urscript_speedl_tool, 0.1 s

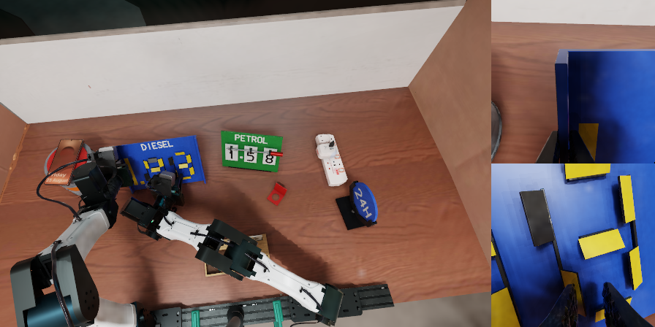R -248 816 357, 23 23 94, 97 -6 -23, 18. L -422 752 378, -12 50 86, 99 0 14, 5. Camera 878, -2 89 45, 100 2 0

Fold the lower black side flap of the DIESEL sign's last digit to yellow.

speedl(in_tool([0.000, 0.000, 0.000, 0.01, 0.03, -0.01]), a=5) # right
rq_move(207) # right
speedl(in_tool([0.000, 0.000, 0.000, 0.00, 0.00, 0.00]), a=5) # left
rq_move(251) # left
